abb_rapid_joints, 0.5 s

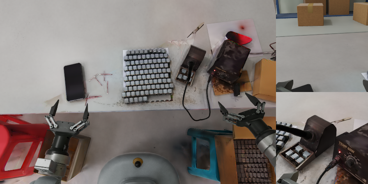R joints -108 40 54 125 47 -34 -6, 426 -343 145, 79 22 -57, 28 -96 3, 102. L joints 109 -72 -35 -130 -16 14 -1, 423 224 154, 96 -14 -25, -15 -99 -1, 102. Camera 302 2 852, 21 -1 -98, -3 -100 1
T_ROB_R: MoveAbsJ [-108.0,39.8,54.1,124.9,46.9,-33.6,-6.1], vmax, fine, tool0;
T_ROB_R: g_MoveTo 101.8;
T_ROB_L: MoveAbsJ [109.3,-72.1,-35.4,-130.2,-16.0,14.3,-1.2], vmax, fine, tool0;
T_ROB_L: g_MoveTo 101.8;

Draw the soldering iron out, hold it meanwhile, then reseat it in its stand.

T_ROB_R: MoveAbsJ [-102.5,39.3,50.4,124.7,62.8,-38.3,4.5], vmax, fine, tool0;
T_ROB_R: g_MoveTo 96.6;
T_ROB_L: MoveAbsJ [102.3,-70.3,-31.3,-128.8,-15.4,20.7,-0.4], vmax, fine, tool0;
